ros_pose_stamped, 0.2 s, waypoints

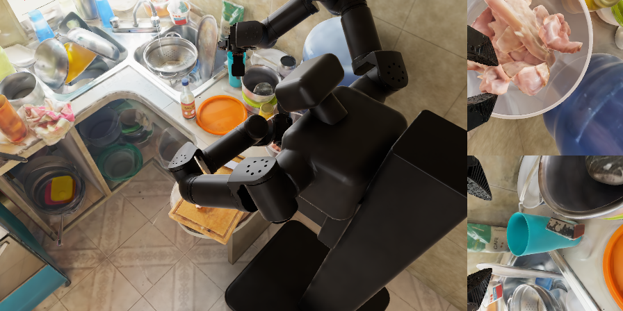R 612 -337 217, 47 -50 -73, 73 68 0, 90. L 165 -202 92, -4 -56 -83, -78 -50 38, 37. Camera -212 580 1222, 39 -42 -82, -74 -68 0
right_pose: {position: {x: 0.6115, y: -0.3366, z: 0.2170}, orientation: {x: 0.370, y: 0.853, z: -0.145, w: 0.338}}
right_gripper: {position: 0.0903}
left_pose: {position: {x: 0.1651, y: -0.2022, z: 0.0923}, orientation: {x: 0.860, y: -0.418, z: 0.110, w: 0.271}}
left_gripper: {position: 0.0366}

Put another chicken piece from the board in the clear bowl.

right_pose: {position: {x: 0.6120, y: -0.3369, z: 0.2166}, orientation: {x: 0.370, y: 0.853, z: -0.145, w: 0.338}}
left_pose: {position: {x: 0.1626, y: -0.2078, z: 0.0794}, orientation: {x: 0.859, y: -0.419, z: 0.107, w: 0.274}}
left_gripper: {position: 0.0224}
